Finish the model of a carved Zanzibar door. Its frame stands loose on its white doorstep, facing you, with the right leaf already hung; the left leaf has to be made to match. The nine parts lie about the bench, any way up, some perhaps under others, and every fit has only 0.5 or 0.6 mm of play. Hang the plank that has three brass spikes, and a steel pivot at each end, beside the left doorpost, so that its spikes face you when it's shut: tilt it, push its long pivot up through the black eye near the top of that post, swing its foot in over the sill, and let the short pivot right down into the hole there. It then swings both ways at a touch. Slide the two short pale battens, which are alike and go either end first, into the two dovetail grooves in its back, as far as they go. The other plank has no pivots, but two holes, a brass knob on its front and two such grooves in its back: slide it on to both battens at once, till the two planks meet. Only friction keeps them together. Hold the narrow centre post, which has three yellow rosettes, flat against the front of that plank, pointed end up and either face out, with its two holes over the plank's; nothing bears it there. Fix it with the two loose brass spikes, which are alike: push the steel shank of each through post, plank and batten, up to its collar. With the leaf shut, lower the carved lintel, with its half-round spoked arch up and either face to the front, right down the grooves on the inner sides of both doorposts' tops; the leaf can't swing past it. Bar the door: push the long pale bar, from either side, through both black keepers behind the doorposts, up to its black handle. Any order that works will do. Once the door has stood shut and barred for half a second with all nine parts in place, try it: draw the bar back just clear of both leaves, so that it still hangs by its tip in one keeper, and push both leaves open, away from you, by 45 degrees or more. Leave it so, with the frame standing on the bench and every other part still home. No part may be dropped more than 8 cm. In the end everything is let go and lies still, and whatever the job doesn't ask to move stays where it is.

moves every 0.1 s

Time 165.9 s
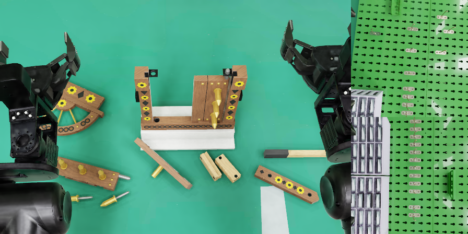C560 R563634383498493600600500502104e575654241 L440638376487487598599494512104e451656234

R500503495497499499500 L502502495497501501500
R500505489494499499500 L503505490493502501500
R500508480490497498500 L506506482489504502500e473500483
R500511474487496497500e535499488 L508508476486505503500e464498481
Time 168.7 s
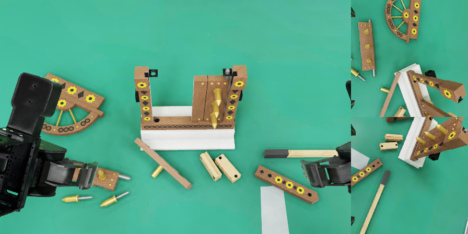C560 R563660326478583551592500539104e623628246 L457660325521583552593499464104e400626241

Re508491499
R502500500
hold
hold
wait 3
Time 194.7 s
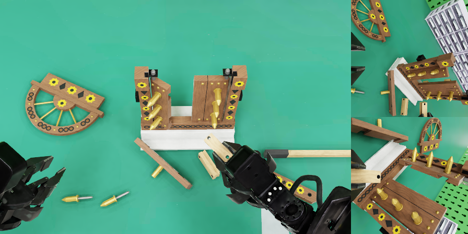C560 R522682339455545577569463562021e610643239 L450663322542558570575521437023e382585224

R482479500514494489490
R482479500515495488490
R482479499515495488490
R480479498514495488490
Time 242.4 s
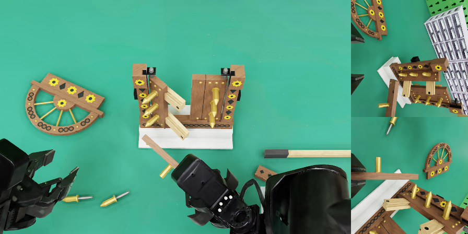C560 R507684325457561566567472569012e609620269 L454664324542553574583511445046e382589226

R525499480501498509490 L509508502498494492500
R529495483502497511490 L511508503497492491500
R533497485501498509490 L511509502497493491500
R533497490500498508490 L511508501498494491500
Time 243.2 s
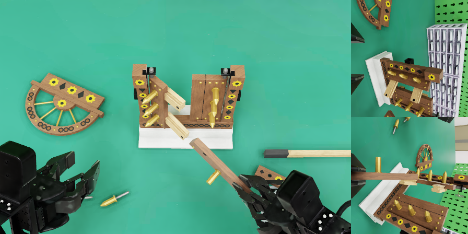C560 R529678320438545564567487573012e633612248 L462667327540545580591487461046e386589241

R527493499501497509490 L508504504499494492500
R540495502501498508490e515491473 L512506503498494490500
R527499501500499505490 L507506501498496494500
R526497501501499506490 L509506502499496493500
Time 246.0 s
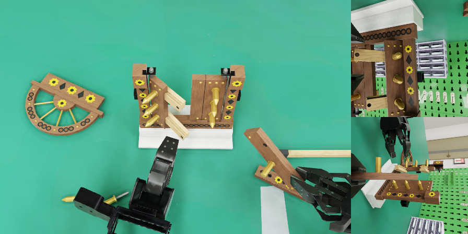C560 R553672321424527560562500578012e640607236 L499682342530501595506400499046e424642250

L503502502500499496500
L504502503500499494500
L502502502500500496500
hold
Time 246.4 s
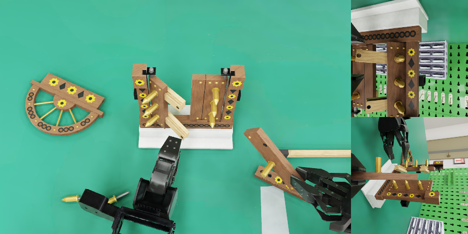C560 R553672321424527560562500578012e640607236 L501683343530499596500400499046e426643249

hold
hold
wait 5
L501501502
L502501504
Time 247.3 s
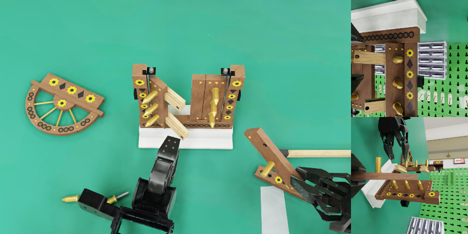C560 R553672321424527560562500578012e640607236 L500684344529500596501400499046e426643249

L504499508
L505498511
L505498511
L505499509499500500500
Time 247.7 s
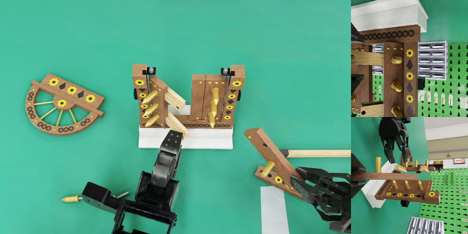C560 R553672321424527560562500578012e640607236 L502684347529500596501400500046e428643251

L504499508
L503498506
L503498506
L504499506
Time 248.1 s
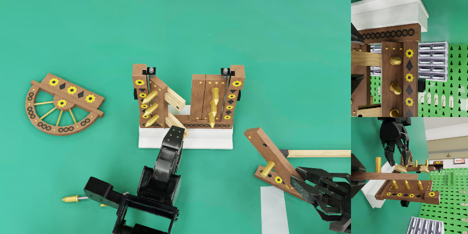C560 R553672321424527560562500578012e640607236 L503684349529501596501400500046e429643252

L503498505
L502498504
L502499504
L502499503500501499460
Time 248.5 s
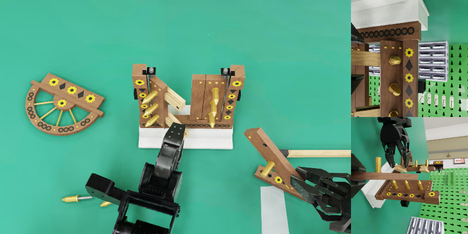C560 R553672321424527560562500578012e640607236 L503684351530500595500400500040e430643253

L502499502500501499460
L500498501500500500466
L500500500500500501480
L500500500500500500480
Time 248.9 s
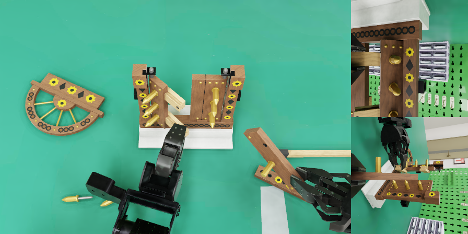C560 R553672321424527560562500578012e640607236 L503683351530500595500400500021e430643253

L500500500500500500480
hold
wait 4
L500500500500499500490
L500500501
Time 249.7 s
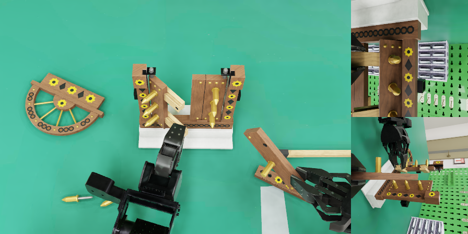C560 R553672321424527560562500578012e640607236 L503683351529500596500400500021e430643253

L501500501500498500490
L501500501500497500490
L501499501
L499499501500497499490
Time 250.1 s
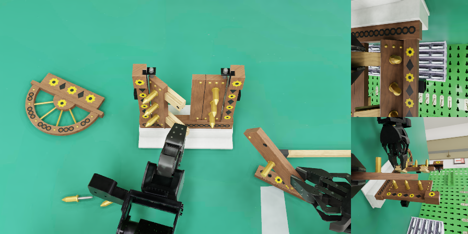C560 R553672321424527560562500578012e640607236 L503683351527500596500400500021e431644253

L498500502500497500490
L499500503
L497500504
L495500505
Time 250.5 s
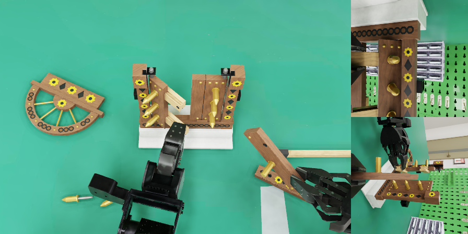C560 R553672321424527560562500578012e640607236 L503683352526500597500400501021e432644253

L494499505
L493499505
L494500505
L496500504
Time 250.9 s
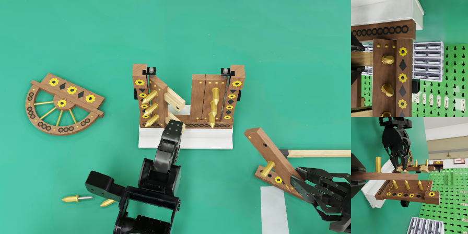C560 R553672321424527560562500578012e640607236 L501683354526501597500400501021e431643254

L496500503
L497500502
L497500502
L498500502
L498500502
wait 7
L500500500
L500500500500500500520
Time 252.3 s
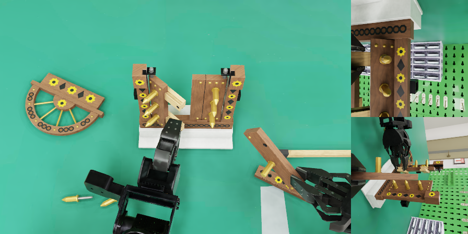C560 R553672321424527560562500578012e640607236 L501683354525500597500400500022e431643254

L500500500500500500520
L500500500500500500517
L504500498500501500505
L504500498
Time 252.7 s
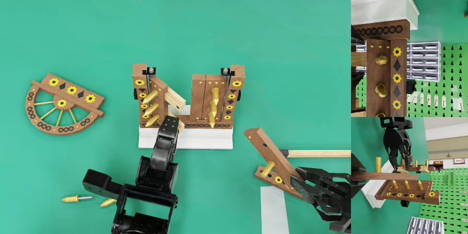C560 R553672321424527560562500578012e640607236 L500683355524501597500400501040e431643254

L504499498
L503499498
L501499495
L499500491
